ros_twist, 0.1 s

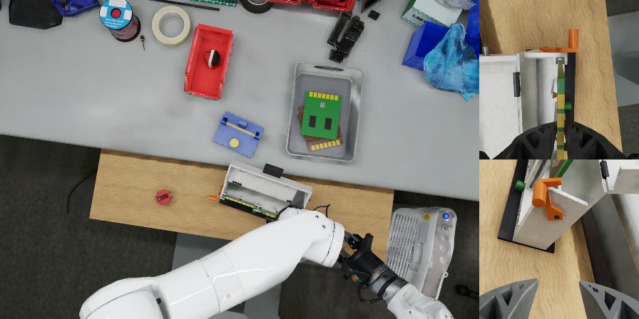R 305 -259 15, 46 60 -65, 87 -16 47, 27. L 335 -104 103, 0 0 -100, -98 18 0, 4. Camera 419 25 1004, 6 1 -100, 15 -99 0

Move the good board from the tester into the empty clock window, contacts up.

right_twist: {linear: {x: 0.000, y: 0.000, z: 0.000}, angular: {x: 0.00, y: 0.00, z: 0.00}}
right_gripper: {position: 0.028}
left_twist: {linear: {x: -0.011, y: -0.001, z: -0.153}, angular: {x: 0.00, y: 0.00, z: 0.00}}
left_gripper: {position: 0.000}
